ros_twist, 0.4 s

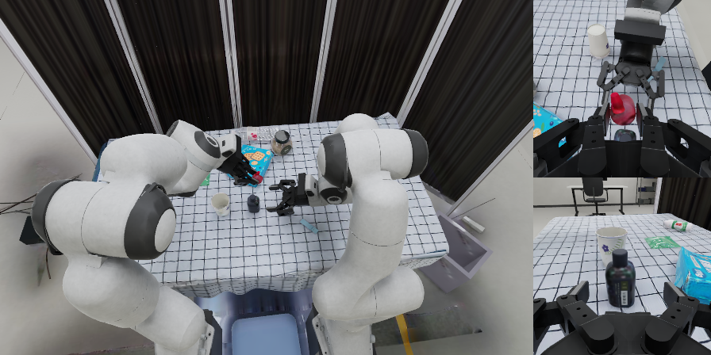R 432 -52 77, 17 93 -32, 98 -17 0, 85. L 442 3 215, -1 -67 -75, -100 0 2, 30. Camera -188 -7 1114, 57 -3 -82, -7 -100 -1

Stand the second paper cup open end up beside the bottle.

right_twist: {linear: {x: -0.002, y: -0.174, z: 0.153}, angular: {x: 0.20, y: -0.08, z: -0.65}}
right_gripper: {position: 0.085}
left_twist: {linear: {x: 0.005, y: -0.006, z: 0.036}, angular: {x: -0.60, y: -0.02, z: -0.09}}
left_gripper: {position: 0.000}
